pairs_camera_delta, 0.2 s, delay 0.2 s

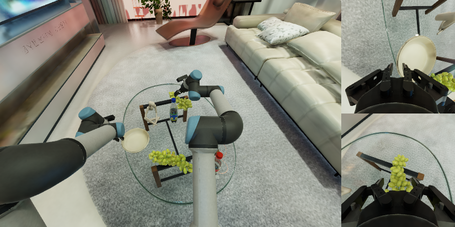R 73 -166 1151, -34 30 89, 79 -43 44, 85. L -343 171 926, 34 60 72, 94 -28 -21, 30. Camera 850, -3 -67 -74

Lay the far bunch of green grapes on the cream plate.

R: position x=+0 y=+0 z=+0 grip=+1 | L: position x=-59 y=-2 z=-90 rotation rx=+0.4 ry=-0.2 rz=-0.2 grip=+55
